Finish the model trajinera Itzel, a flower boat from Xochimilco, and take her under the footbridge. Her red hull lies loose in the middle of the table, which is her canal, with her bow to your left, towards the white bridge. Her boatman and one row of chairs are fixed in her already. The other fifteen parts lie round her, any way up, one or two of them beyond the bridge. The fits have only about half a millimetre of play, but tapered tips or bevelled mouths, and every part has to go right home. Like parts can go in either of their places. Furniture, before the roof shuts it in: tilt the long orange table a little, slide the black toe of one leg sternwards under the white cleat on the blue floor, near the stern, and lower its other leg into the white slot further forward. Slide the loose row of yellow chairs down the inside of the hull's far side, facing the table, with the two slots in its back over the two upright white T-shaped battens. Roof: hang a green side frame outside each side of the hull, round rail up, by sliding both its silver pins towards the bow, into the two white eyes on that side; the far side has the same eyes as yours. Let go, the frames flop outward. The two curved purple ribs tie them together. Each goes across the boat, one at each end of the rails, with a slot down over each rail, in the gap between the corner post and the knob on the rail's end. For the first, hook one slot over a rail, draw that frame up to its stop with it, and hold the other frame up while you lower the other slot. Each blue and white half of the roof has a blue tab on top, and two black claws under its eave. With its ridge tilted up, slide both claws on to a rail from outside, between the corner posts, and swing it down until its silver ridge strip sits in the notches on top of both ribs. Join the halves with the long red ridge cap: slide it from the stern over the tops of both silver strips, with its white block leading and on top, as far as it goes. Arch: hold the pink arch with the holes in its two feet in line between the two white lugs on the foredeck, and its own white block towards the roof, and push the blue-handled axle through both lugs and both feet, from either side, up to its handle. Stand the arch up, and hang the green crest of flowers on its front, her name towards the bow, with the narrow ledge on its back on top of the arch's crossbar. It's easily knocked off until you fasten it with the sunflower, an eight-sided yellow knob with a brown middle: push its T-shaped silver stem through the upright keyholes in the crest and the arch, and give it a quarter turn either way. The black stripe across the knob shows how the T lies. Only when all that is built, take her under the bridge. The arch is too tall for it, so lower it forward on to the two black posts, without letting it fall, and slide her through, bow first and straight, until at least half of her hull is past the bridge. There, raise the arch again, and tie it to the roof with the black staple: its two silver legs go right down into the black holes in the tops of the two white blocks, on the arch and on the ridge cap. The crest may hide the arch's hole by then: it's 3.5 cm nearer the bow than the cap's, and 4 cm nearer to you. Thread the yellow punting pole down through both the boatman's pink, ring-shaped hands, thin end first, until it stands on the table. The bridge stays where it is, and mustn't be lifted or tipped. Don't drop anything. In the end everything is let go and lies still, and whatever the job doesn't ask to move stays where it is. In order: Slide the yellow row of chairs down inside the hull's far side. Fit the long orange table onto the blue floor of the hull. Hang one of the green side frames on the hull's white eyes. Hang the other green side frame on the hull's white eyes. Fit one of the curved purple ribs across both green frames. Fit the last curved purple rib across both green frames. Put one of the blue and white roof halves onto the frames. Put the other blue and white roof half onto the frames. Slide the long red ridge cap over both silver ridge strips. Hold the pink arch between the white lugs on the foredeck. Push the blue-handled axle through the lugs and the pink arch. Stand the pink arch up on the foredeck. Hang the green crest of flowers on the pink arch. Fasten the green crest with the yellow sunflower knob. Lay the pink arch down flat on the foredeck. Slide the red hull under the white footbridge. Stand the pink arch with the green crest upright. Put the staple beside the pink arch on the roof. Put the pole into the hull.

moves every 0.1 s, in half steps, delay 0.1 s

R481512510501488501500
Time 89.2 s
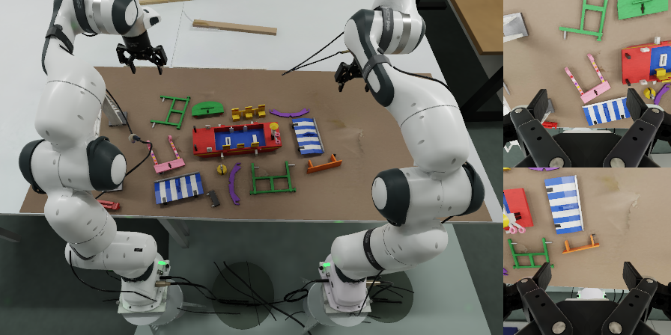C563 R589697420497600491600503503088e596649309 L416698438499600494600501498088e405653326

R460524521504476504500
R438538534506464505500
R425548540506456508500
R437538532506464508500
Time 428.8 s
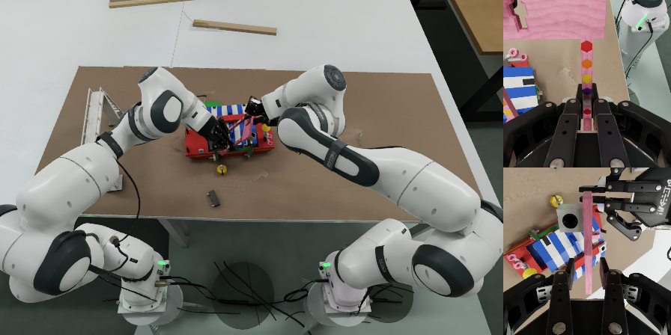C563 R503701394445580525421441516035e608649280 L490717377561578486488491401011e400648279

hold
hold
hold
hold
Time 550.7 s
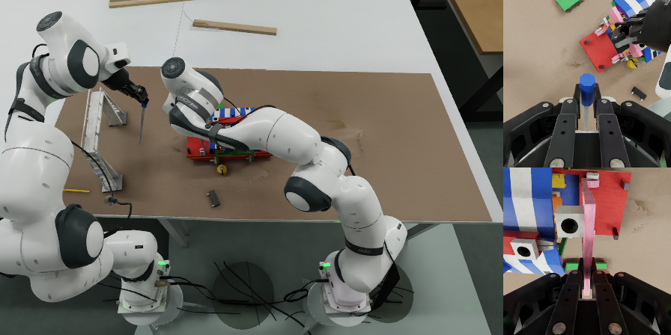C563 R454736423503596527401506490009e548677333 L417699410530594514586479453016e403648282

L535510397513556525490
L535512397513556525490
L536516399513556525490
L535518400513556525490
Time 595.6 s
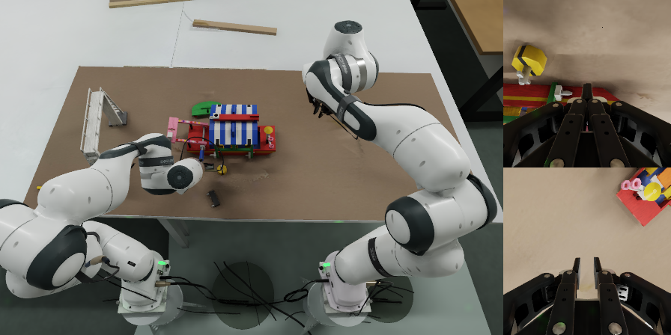C563 R563715411500600500430500571020e600647297 L456769387503584554400504498000e398648281

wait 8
L501502508
L501500517
L501498523
L500498527
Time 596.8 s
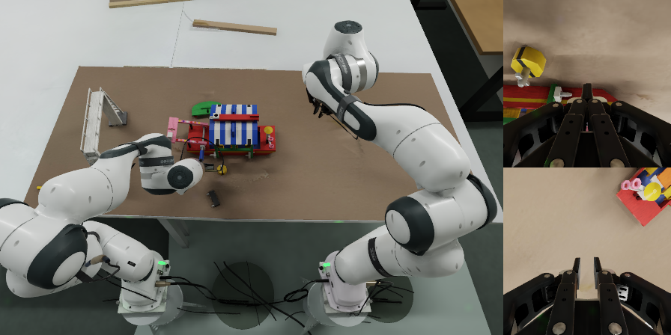C563 R563715411500600500430500571020e600647297 L456769387502584554400504498000e398648282

L500498527
L502498525
L503498524
L503498524
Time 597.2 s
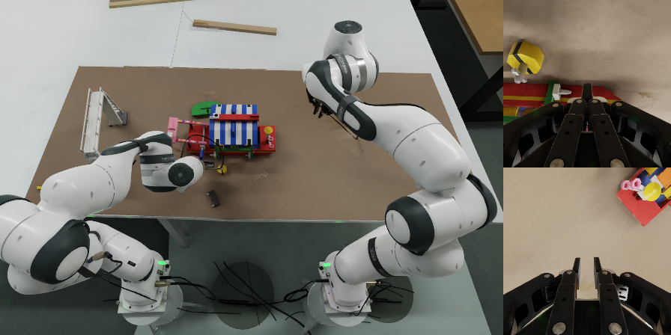C563 R563715411500600500430500571020e600647297 L456769389502584554400504498000e399648284

L501498523
L501498523
L501498523
L501496523
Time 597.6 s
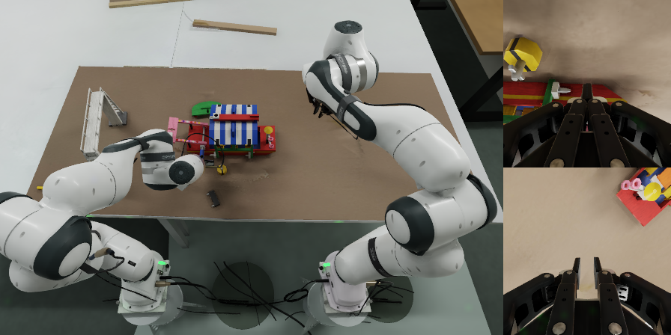C563 R563715411500600500430500571020e600647297 L456769391501584554400503498000e399647285

L504496522
L504496522
L504496522
L503498524
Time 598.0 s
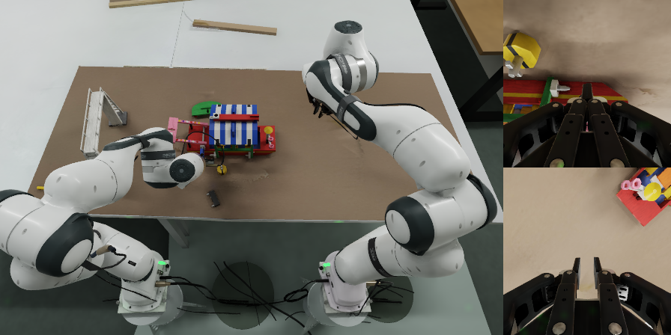C563 R563715411500600500429500571020e600647297 L456769392501584554400503497000e400647287

L504498520
L504498517
L505496512
L505496512
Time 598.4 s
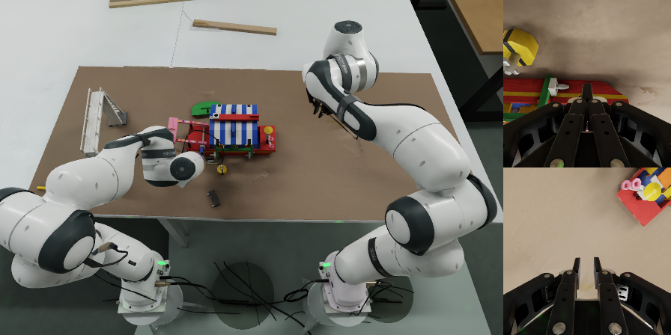C563 R563715411500600500429500571020e600647297 L455769394501584554400502497000e401647288

L505496512
L505496510
L503498508
L502496507
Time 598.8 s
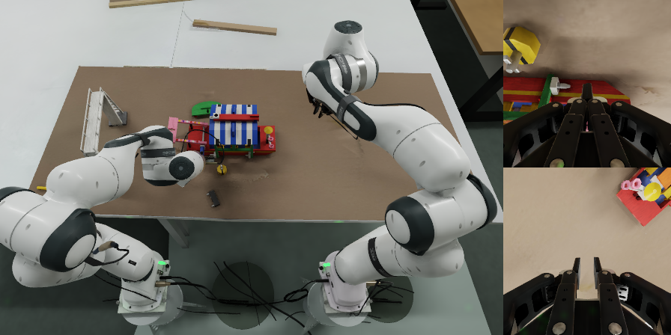C563 R563715411500600500429500571020e600647297 L456769394502584554400504498000e401647288

L502496507
L500496506
L502496504
L500496503
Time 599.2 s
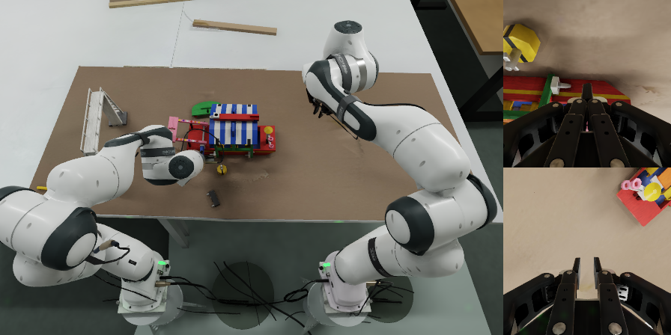C563 R563715411500600500429500571020e600647297 L456769395503584554400505497000e401647289

L501498501
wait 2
R513492498
R528486495
R552474490 L501484490
R573464481 L499470480
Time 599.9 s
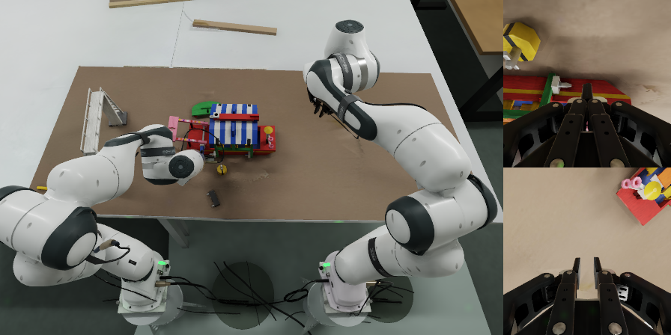C563 R565715412500600500429499571020e600647296 L456769395503584554400504498000e401647289

R588454473 L500450470
R594450469 L495434461500496497500
R580456470 L491420465494488495500
R565466472 L488414468488484489500
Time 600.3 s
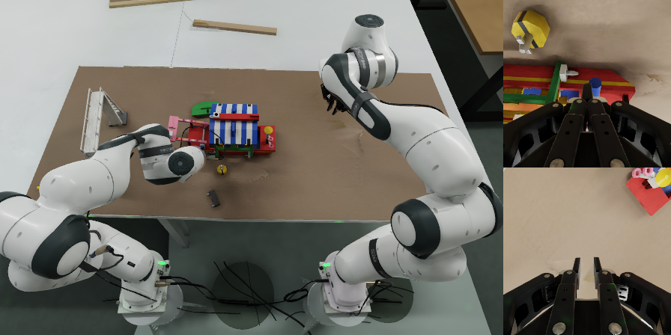C563 R576709410499600501430499571020e603647294 L458762396504584554400505498000e397648285

R551474476 L490418472484482488500
R533486481 L496418483481480486500
R522492485 L501420490476480484500
R515496486 L505422494475480483500
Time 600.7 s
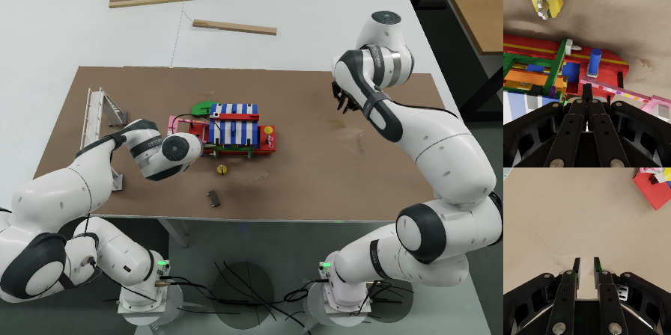C563 R582705409499600501430498571020e605648291 L457747397504586551401512489000e388650278

R512496487 L505446491478484489500
R512496487 L508448491477484487514
R511496488 L509446492475484486506
R507496493 L513436498472482483506
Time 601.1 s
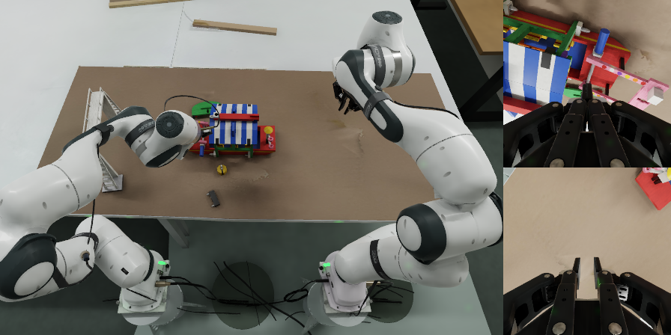C563 R583705408499600500429499571020e605648290 L458735400506589546404518479006e384651279

R502496494 L512452495477486487495
L513450498475484486500
L513450501472482483500
L513442506469480481500
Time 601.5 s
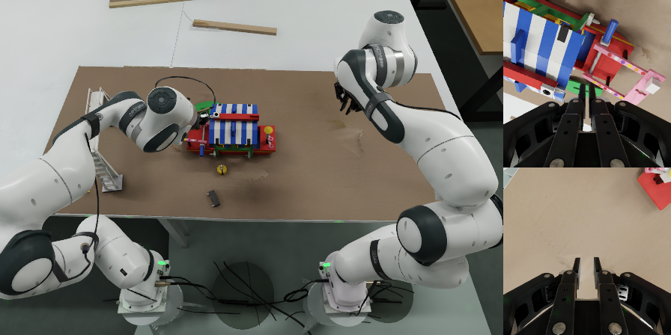C563 R584705407500600500429500571020e605648290 L458725403509591541407523470006e383651280

L508438515468480479507
L504436520466478478507
L502448515469480481507
L496452520468480479500
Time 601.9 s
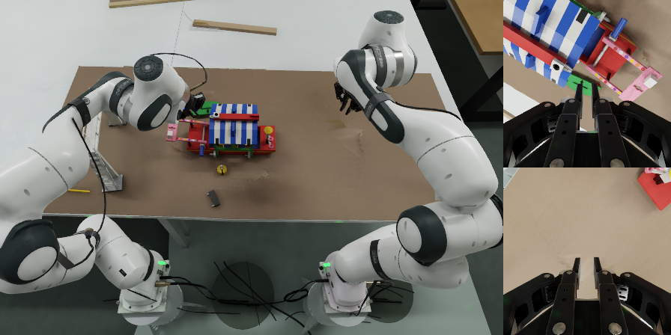C563 R584705407500600500429500571020e605648290 L456712409515593532416529455013e385649285

L489454522466478478500
L490466518469482481500
L479472521469482478507
L472478523467482476507
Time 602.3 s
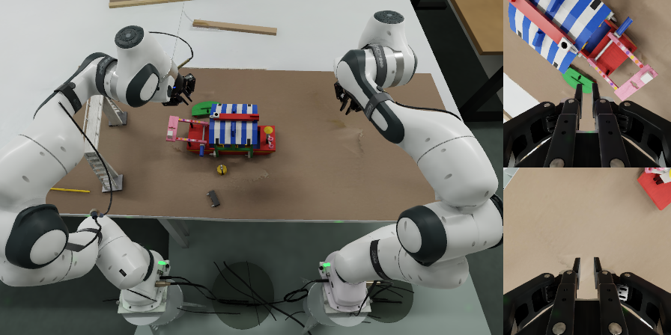C563 R584705407500600500429500571020e605648290 L451703416521595525425532442014e387648290

L471484520469484478507
L462490522470484479500
L458498524470482479500
L451502526472482478500
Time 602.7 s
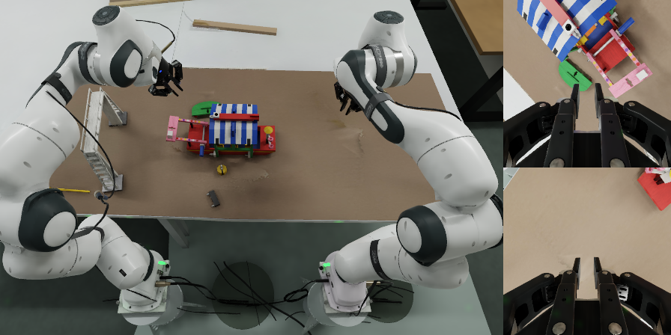C563 R584705407500600500429500571020e605648290 L442700422528594518436532431020e390648296

L443512525469480475507
L440520522467480474507
L454522516470482476507
L458534508470480473500
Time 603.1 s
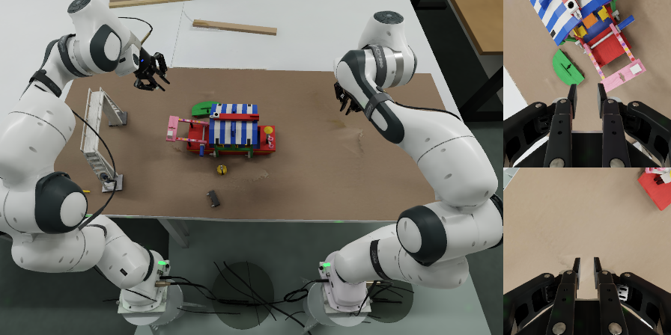C563 R584705407500600500429500571020e605648290 L430701428536593512449530420027e392648302

L462544501469478472500
L477540493473484476500
L481552483473482473507
L488562471471480472507
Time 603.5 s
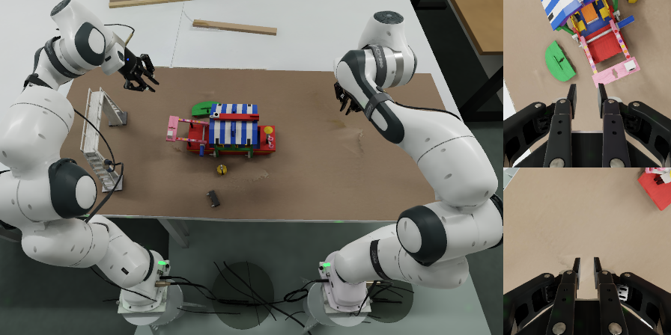C563 R584705407500600500429500571020e605648290 L420706431544590507462525411027e395648307

L497558468474482475507
L503568454474482472500
L512574444474482472500
L516584437474478469500
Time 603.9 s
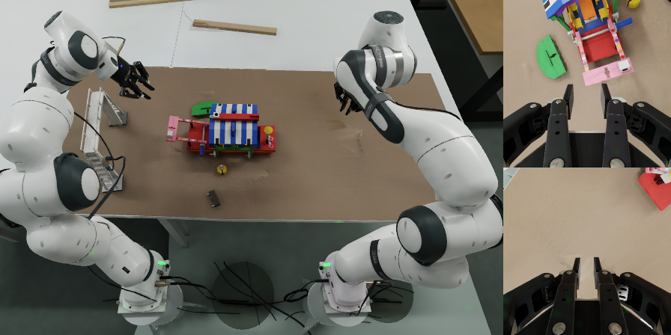C563 R584705407500600500429500571020e605648290 L414715430550586503473520406034e395648309

L519588434474476469500
L523590435474476469500
L527586433477474469500
L531560444481480473500
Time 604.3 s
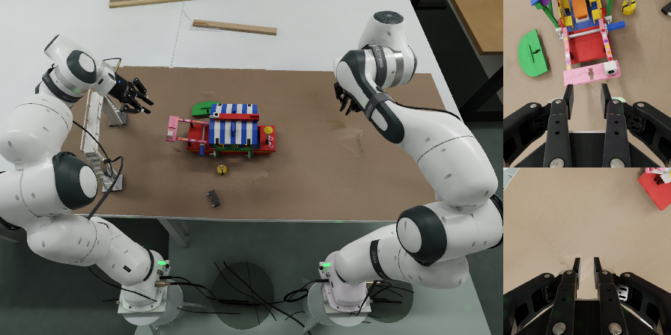C563 R584705407500600500429500571020e605648290 L412729424558582500484511402034e394648308

L536554447484482475500
L538546451486484477500
L541544454486484477500
L540532458489488479500
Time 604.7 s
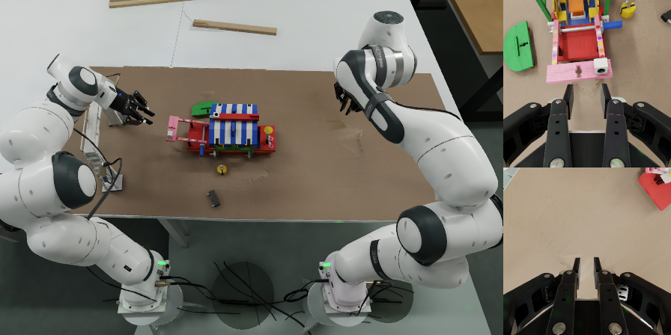C563 R584705407500600500429500571020e605648290 L411738419563578500492506400034e393648308

L540526464490490481500
L543522469492492482500
L545520470493492483500
L542518473495494485500
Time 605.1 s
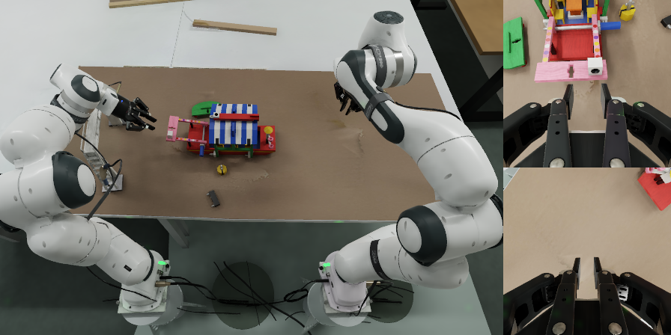C563 R584705407500600500429500571020e605648290 L412743417565576500496503400034e393648308

L544516475495496485500
L545514476496496486500
L548514479496498486500
L550514480496498489500
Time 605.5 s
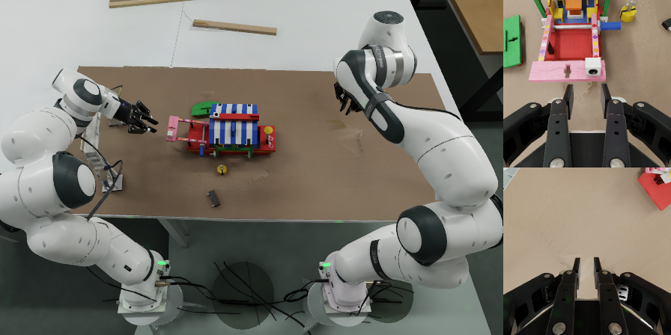C563 R584705407500600500429500571020e605648290 L413746416566575500498502400034e393648308

L547510480496498489500
L543506482496498489500
L540504482496498489500
L540502482496498489500
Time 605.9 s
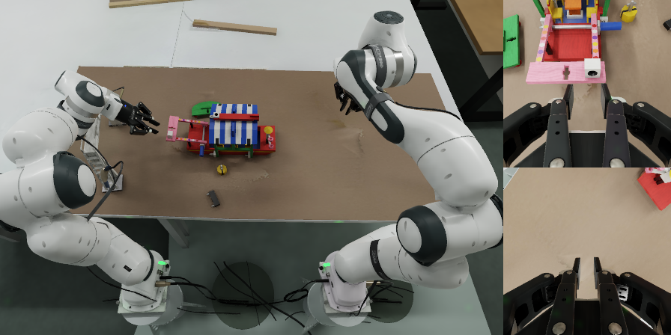C563 R584705407500600500429500571020e605648290 L414747416567575500499502400034e393648308

L540502482496500489500
L540502482496500489500
L534500482498500490500
L522498487498500493500
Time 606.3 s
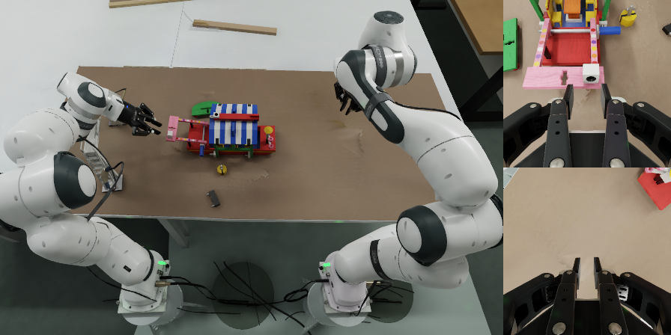C563 R584705407500600500429500571020e605648290 L417748415568573500499501400034e393648308

L511494491
L504492496
L500494497
hold
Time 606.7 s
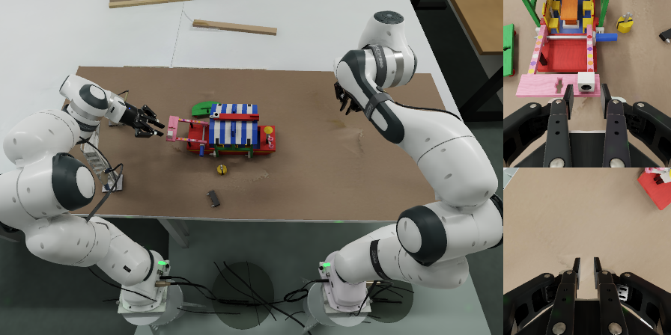C563 R584705407500600500429500571020e605648290 L420747413570571499499500400034e393648307

hold
L496502502
L496502502
L496502502
L496502502
L496502502
L496502502
L496502502
L496502502
L507512504
L516520503
L519520503
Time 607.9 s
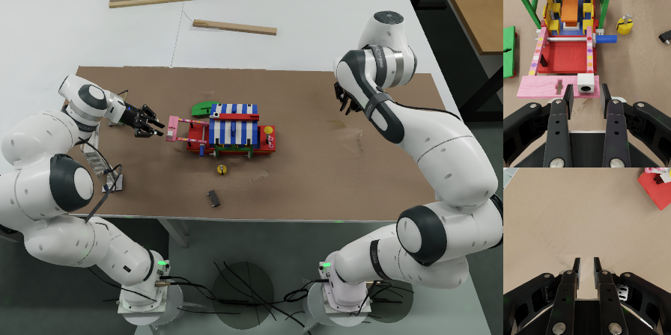C563 R584705407500600500430500571020e605648290 L420747413570571500499501400034e392648307

L526524504
L527524505
L526522504
L523520504
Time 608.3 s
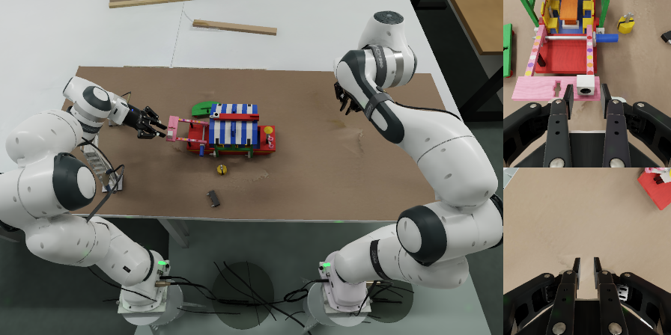C563 R584705407500600500430500571020e605648290 L422750413570571499499500400034e393648308

L523518504
L523518504
L520516504
L519516503
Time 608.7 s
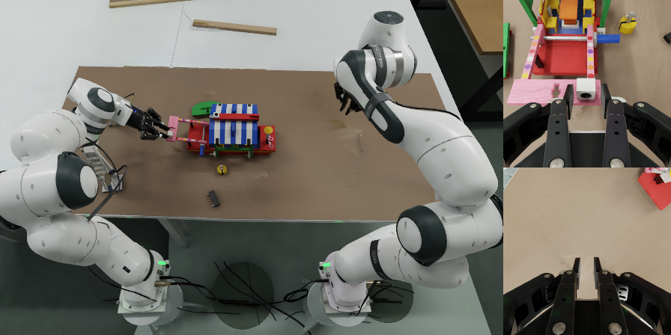C563 R584705407500600500430500571020e605648290 L424752413570572499500499400034e394648309

L517514502
L516512503
L513508503
L511506502
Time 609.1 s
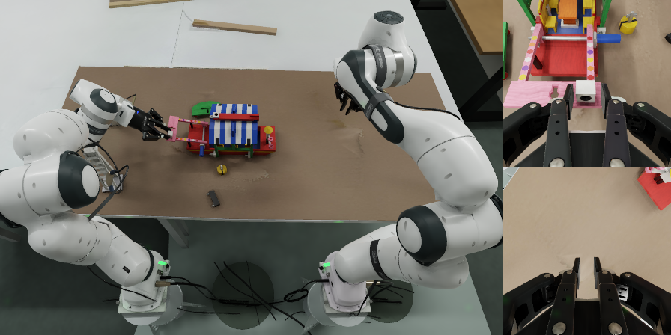C563 R584705407500600500430500571020e605648290 L425753413570572499500499400034e395649309

L510506504
L510506504
L509506502
L506504502
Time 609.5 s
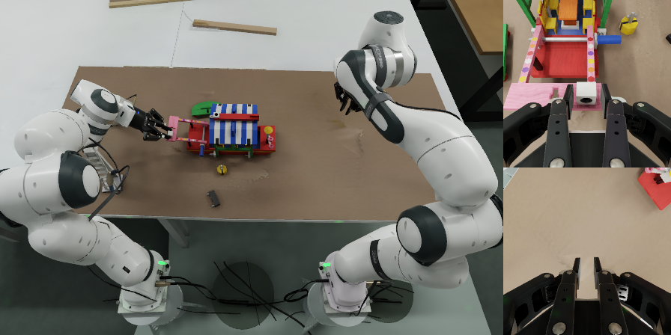C563 R584705407500600500430500571020e605648290 L426753413570571499499500400034e395649310

L504502501
L501500501
hold
L499498501500500500466
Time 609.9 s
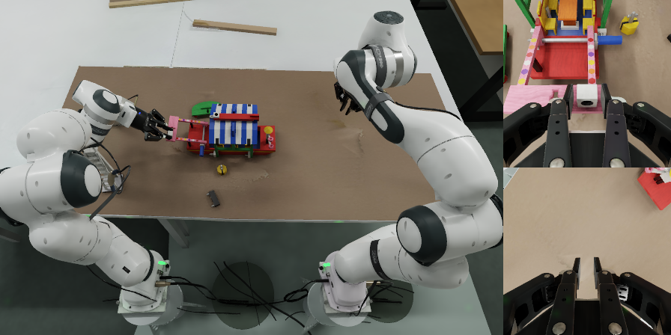C563 R584705407500600500430500571020e605648290 L426754414570571499499500400034e396649310

L497498500500500500466
L497498500500500500466
L497498500500500500477
L497498500500500500477
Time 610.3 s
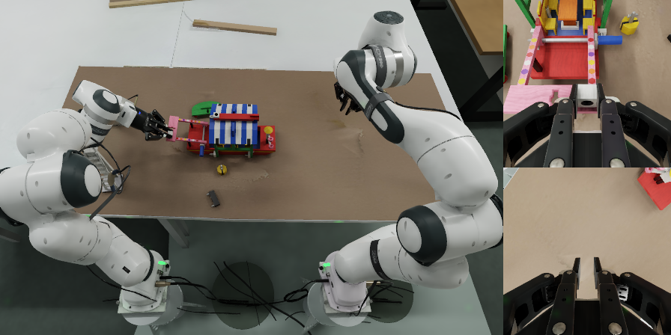C563 R584705407500600500430500571020e605648290 L426754414570571499499500400023e395649310

L499498499500500500477
L499498499
L499498499
L499498499
L499498499
L499498499
L499498499
L499498499
L499498499
L506486500500500516490
L513472501500500530490
L521460500500500543490
L530450500500498548490
L534450498500498551490
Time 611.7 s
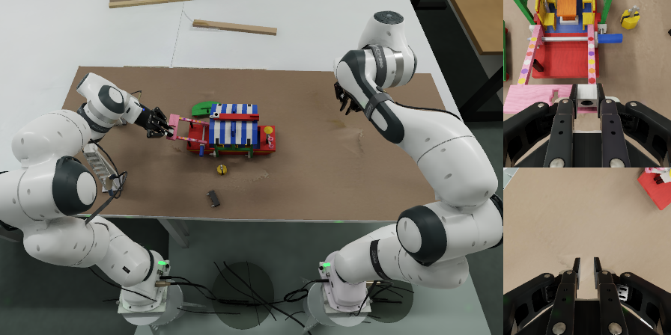C563 R584705407500600500430500571020e605648290 L428751414560580499498500400023e394648306

L538452496502498552490
L542454497500498554490
L544458499500498554490
L547462499499498552490
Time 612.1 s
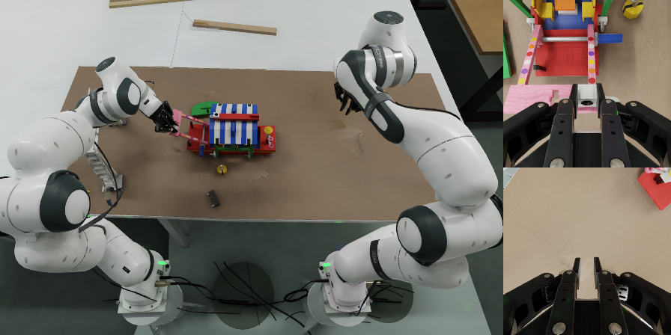C563 R584705407500600500429500571020e605648290 L433744414537593500498500400023e394648301

L549464498499498552490
L551470500499498552490
L552474501498498554490
L554478502496498555490
